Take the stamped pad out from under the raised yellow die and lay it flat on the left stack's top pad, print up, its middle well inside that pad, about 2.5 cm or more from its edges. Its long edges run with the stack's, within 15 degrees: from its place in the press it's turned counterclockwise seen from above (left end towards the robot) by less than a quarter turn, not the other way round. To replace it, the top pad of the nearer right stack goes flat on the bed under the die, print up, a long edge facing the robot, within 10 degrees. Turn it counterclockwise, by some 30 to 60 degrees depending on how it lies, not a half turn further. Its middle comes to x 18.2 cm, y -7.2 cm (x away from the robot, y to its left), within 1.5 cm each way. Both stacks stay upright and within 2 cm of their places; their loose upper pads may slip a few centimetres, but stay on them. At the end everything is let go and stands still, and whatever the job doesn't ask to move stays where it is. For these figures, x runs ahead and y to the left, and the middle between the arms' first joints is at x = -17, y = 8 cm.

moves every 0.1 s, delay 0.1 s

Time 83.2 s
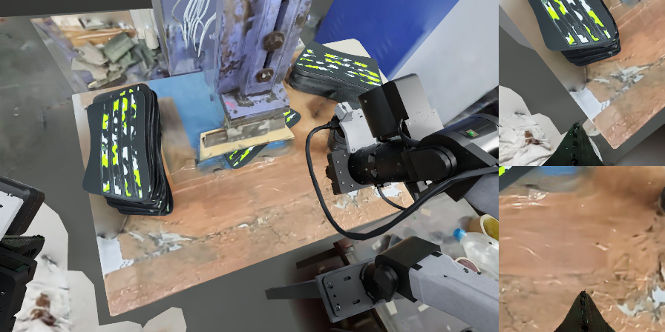C564 R554622306479594527594512533000 L452595266517583553594501467000

R507462546510494509500
R517460556510497509500
R508465564512495508500
R497470568513492507500
R490472574516492506500
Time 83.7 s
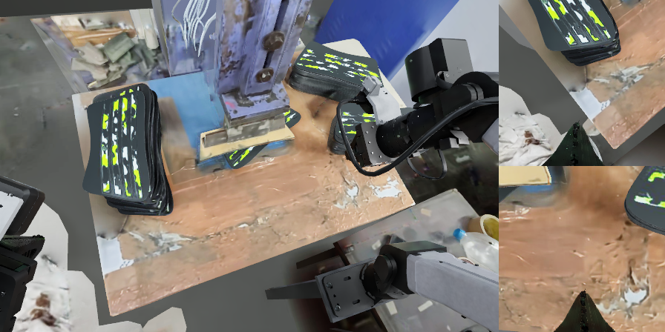C564 R560618315472594517592522532000 L452595266517583553594501467000

R486475578517494506500
R485476580518496505500
R487476567519498504500
R486475571520498504500
R488475561521499504500
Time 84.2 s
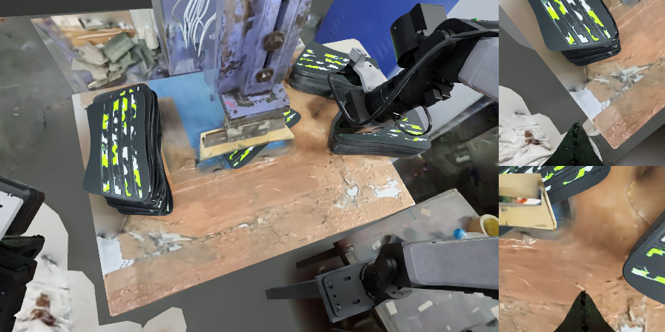C564 R557619327467594510590527534000 L452595266517583553594501467000

R485477570519499504500
R482479574518498504500
R483478568519499504500
R482479568518499504500
R486478557518500504500
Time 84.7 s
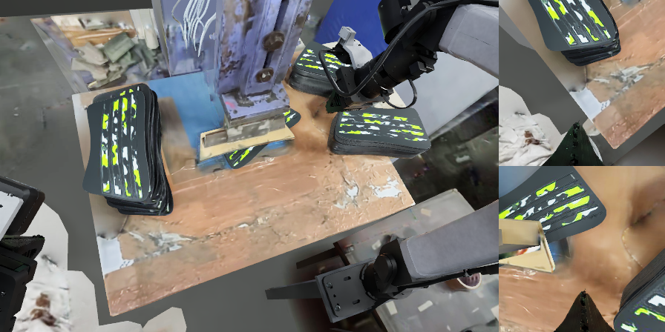C564 R553619339466593510589529536000 L452595266517583553594501467000

R480481566518499505500
R476487567516499505500
R472489571516499506500
R468495567516499506500
R464500561516500507500
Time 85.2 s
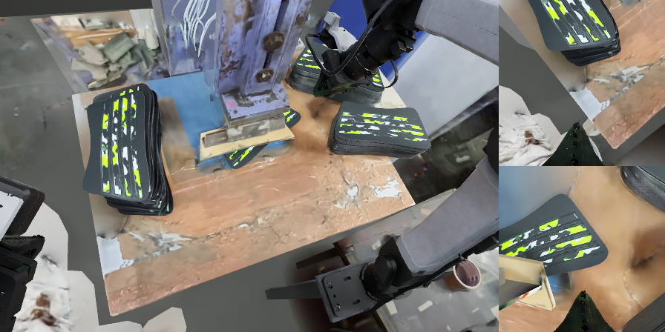C564 R548623351463593507587532537000 L452595266517583553594501467000

R469496553517500507500
R466498554518500508500
R464500557519500508500
R467496556519501508500
R465498552519501507500
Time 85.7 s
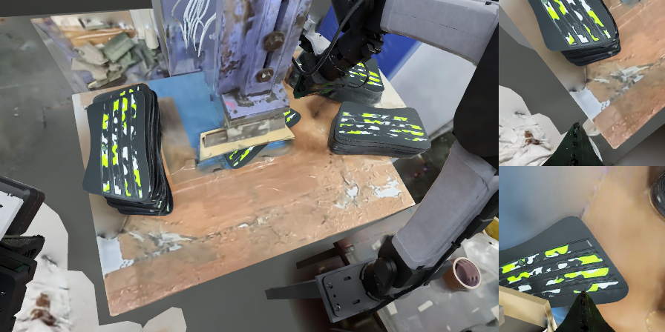C564 R539632354461592502585536538000 L452595266517583553595501467000

R466497549519501507500
R470493548520501507500
R471494543519501507500
R473494540519502506500
R473496537518502506500
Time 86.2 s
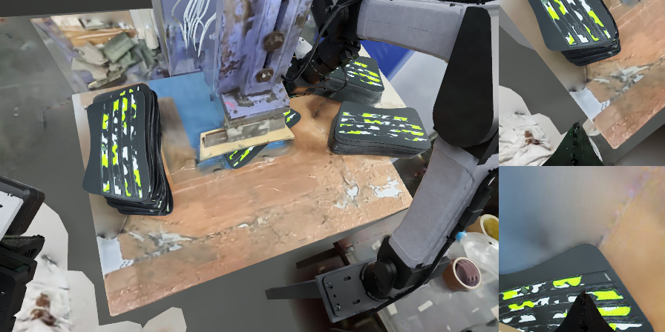C564 R533636357459591505585536539000 L452595266517583553595501467000

R477496535516502505500
R479495536516502505500
R481494536516502505500
R481495535516502505500
R480496534516501505500
